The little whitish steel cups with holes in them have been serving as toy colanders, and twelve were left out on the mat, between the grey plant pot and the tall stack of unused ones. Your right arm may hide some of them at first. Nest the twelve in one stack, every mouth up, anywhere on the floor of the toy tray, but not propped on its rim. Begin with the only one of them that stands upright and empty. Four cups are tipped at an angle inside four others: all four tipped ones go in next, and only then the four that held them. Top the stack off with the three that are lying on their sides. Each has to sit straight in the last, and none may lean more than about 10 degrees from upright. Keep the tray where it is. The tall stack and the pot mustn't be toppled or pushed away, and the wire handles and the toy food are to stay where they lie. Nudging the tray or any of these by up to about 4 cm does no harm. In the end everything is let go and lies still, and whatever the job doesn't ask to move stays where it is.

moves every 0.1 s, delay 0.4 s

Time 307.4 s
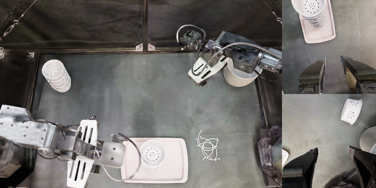C567 R546703350502600507578494563056 L471682278534594496486501401028

R501503522500509498500
R501502520501507498500
R500500514501505499500
R500500511501503500500
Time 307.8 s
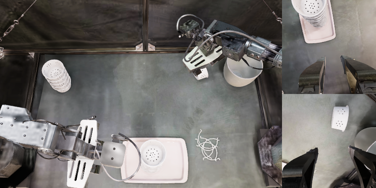C567 R546706359509600505586490551056 L471682278534594496486501401028

R499500509
R500501509501502500500
R499499507
R500500506
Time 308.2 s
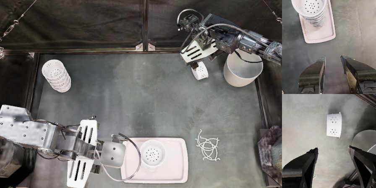C567 R547708365512599503589488544056 L471682278534594496486501401028

R500501505
R500501505502501501500
R500499503
R501497502
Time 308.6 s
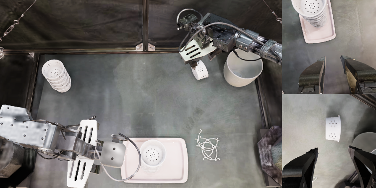C567 R547710367513599502589487543056 L471682278534594496486501401028

R501497500
R501497500
R501497500
R501497500
